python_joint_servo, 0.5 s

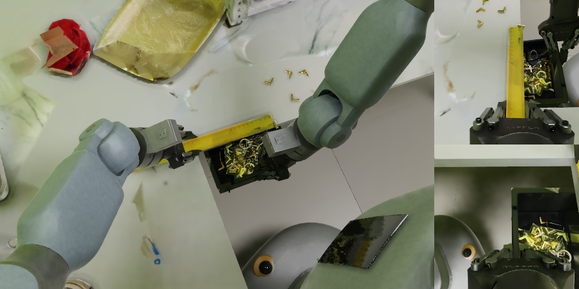R joints 26 47 -115 115 78 -13 21, 299 -113 -74, 19 34 -92, 88 -48 0, 10. L joints 149 68 -82 -82 -44 -2 35, 436 -62 14, -13 -53 -84, -86 48 -17, 31. Camera 190 147 978, 21 -23 -95, -75 -66 0
right.servo_j([0.447, 0.813, -2.011, 2.012, 1.367, -0.233, 0.366])
right.gripper.move(0.010)
left.servo_j([2.606, 1.194, -1.433, -1.427, -0.765, -0.038, 0.618])
left.gripper.move(0.031)

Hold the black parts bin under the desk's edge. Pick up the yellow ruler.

right.gripper.move(0.000)
left.servo_j([2.604, 1.191, -1.430, -1.434, -0.763, -0.039, 0.619])
left.gripper.move(0.000)
